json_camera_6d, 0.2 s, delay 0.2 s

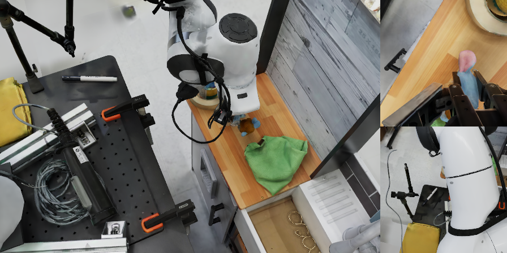R 107 -25 988, 7 44 89, 54 -77 34, 25. Camera 923, 0 -46 -89
{"arm": {"position": [0.107, -0.025, 0.988], "rotation": [-0.837, -0.462, 0.291, 0.543, -0.768, 0.341], "gripper": 0.025}}

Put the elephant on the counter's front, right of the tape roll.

{"arm": {"position": [0.091, 0.012, 1.010], "rotation": [-0.805, -0.496, 0.326, 0.588, -0.745, 0.316], "gripper": 0.000}}
